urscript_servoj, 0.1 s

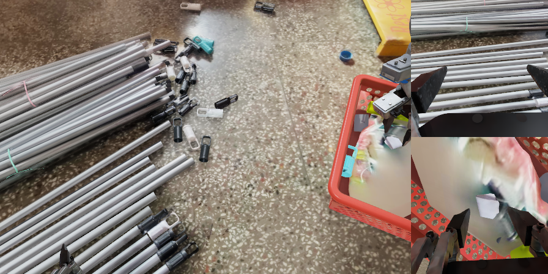R joints -55 10 -21 79 2 -15 -62, 167 -571 129, -31 0 -95, 90 -34 -29, 54. L joints 92 -70 -25 -115 -17 27 -6, 422 209 232, 81 -12 -57, -14 -99 0, 101. Camera 198 28 707, 41 -33 -85, -64 -77 0
servoj([-0.9586, 0.1832, -0.3674, 1.3791, 0.0397, -0.2545, -1.0795]) # right
rq_move(120) # right
servoj([1.6126, -1.2216, -0.4355, -2.0147, -0.3050, 0.4694, -0.1012]) # left
rq_move(0) # left

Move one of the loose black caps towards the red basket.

servoj([-0.9600, 0.1781, -0.3664, 1.3829, 0.0423, -0.2547, -1.0805]) # right
rq_move(118) # right
